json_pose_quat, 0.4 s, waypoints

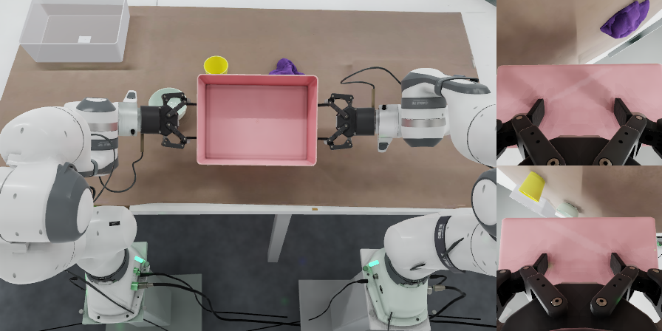R 344 -152 154, 13 96 -25, -88 0 -48, 88. L 347 160 147, 16 -95 -28, 87 0 50, 88. Camera -276 30 1121, 45 0 -89, 1 -100 1
{"right": {"position": [0.344, -0.152, 0.154], "rotation": [0.550, -0.655, 0.443, 0.269], "gripper": 0.088}, "left": {"position": [0.347, 0.160, 0.147], "rotation": [0.547, 0.661, 0.448, -0.251], "gripper": 0.088}}

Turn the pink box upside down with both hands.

{"right": {"position": [0.308, -0.126, 0.178], "rotation": [0.635, -0.696, 0.273, 0.195]}, "left": {"position": [0.314, 0.132, 0.178], "rotation": [0.633, 0.697, 0.281, -0.185]}}
